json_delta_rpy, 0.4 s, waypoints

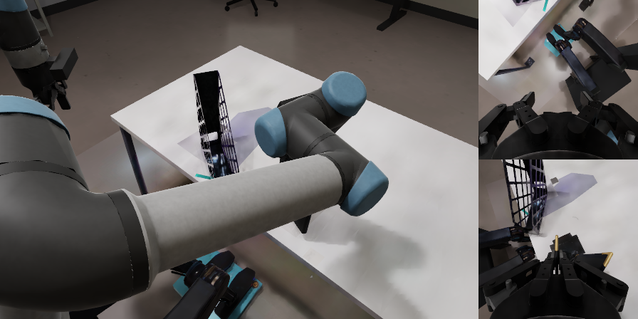R 675 -186 233, 15 38 -91, 93 -37 -1, 6. L 326 255 312, 0 -1 -100, -67 -75 1, 85. Camera 175 -481 815, 50 47 -73, 69 -73 0

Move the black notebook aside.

{"right": {"position": {"x": 34.2, "y": -54.9, "z": -9.0}, "rotation": {"roll": -2.1, "pitch": 0.3, "yaw": -21.4}, "grip": 0.00}, "left": {"position": {"x": -0.1, "y": 0.0, "z": -0.1}}}
